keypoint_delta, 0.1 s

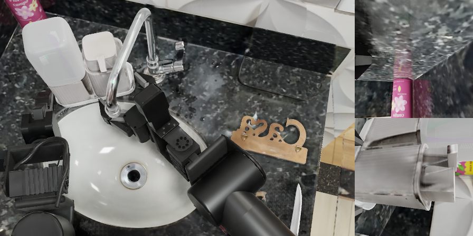R -117 727 343, -63 25 74, 76 0 65, 83. L -267 733 326, -17 39 90, 0 -92 40, 0. Camera 750, 0 93 36, 100 0 0

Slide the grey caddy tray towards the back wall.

R495499503495500496502500503 L505500506500500501500500501
